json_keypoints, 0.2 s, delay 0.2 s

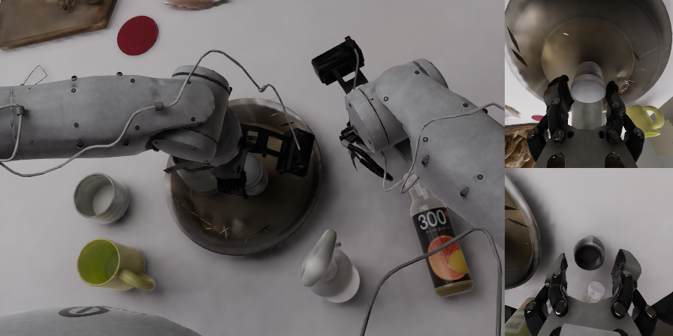R 454 -180 53, 30 17 -94, 50 -87 0, 83. L 370 22 64, 0 0 -100, -99 14 0, 62. Camera 130 -225 859, 29 27 -92, 8 -96 -26
{"right": {"points": [417.6, -200.2, 166.0, 427.9, -135.1, 53.3, 479.3, -224.0, 53.5]}, "left": {"points": [369.6, 21.3, 183.8, 328.9, 27.3, 63.8, 410.3, 16.0, 63.8]}}

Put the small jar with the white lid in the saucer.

{"right": {"points": [418.6, -197.5, 158.6, 439.5, -150.5, 46.0, 469.8, -203.0, 46.0]}, "left": {"points": [369.6, 25.9, 172.0, 322.1, 33.1, 52.1, 416.9, 19.8, 52.0]}}
